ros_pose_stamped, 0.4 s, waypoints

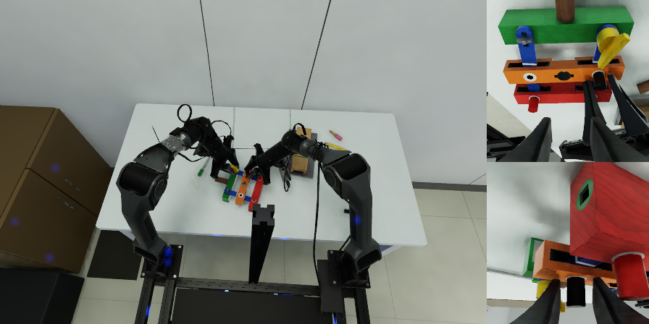R 316 27 68, -14 65 -74, -97 -23 -2, 25. L 289 84 148, -13 -48 -87, 96 -28 1, 30. Camera -179 21 1016, 49 3 -87, 4 -100 -1
right_pose: {position: {x: 0.3157, y: 0.0274, z: 0.0677}, orientation: {x: -0.734, y: 0.577, z: 0.275, w: 0.230}}
right_gripper: {position: 0.0251}
left_pose: {position: {x: 0.2891, y: 0.0835, z: 0.1482}, orientation: {x: 0.773, y: 0.579, z: -0.204, w: 0.157}}
left_gripper: {position: 0.0302}

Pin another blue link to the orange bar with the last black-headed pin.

right_pose: {position: {x: 0.3468, y: -0.0245, z: 0.1061}, orientation: {x: -0.708, y: 0.608, z: 0.255, w: 0.253}}
right_gripper: {position: 0.0256}
left_pose: {position: {x: 0.2962, y: 0.0487, z: 0.1529}, orientation: {x: 0.854, y: 0.448, z: -0.145, w: 0.221}}
left_gripper: {position: 0.0362}
